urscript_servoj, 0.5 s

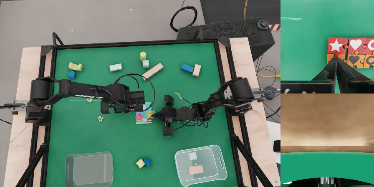R joints 11 116 21 68 15 8, -25 -73 10, 11 90 -43, -99 12 0, 0. L joints 3 121 84 -52 0 -89, 13 70 14, -1 -1 -100, 2 -100 1, 0. Camera -204 -12 971, 29 0 -96, -5 -100 -1
servoj([0.1953, 2.0282, 0.3707, 1.1909, 0.2664, 0.1384]) # right
rq_move(255) # right
servoj([0.0477, 2.1139, 1.4627, -0.9119, 0.0012, -1.5495]) # left
rq_move(255) # left

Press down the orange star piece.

servoj([0.1960, 2.0292, 0.3684, 1.1707, 0.2657, 0.1373]) # right
servoj([0.0466, 2.1329, 1.4747, -0.9171, 0.0008, -1.5595]) # left
